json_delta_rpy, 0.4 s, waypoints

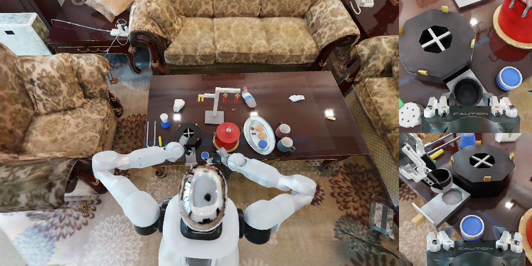R 470 -31 81, 43 51 -74, 76 -65 0, 75. L 487 112 93, 40 -18 -90, -42 -91 0, 55. Camera -91 8 1405, 48 2 -87, 6 -100 1

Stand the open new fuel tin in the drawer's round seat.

{"right": {"position": {"x": 5.7, "y": 6.0, "z": -12.4}, "rotation": {"roll": -0.3, "pitch": -0.2, "yaw": 0.2}, "grip": 0.75}, "left": {"position": {"x": -139.8, "y": 51.2, "z": 5.9}, "rotation": {"roll": -4.1, "pitch": -5.1, "yaw": -15.2}, "grip": 0.14}}
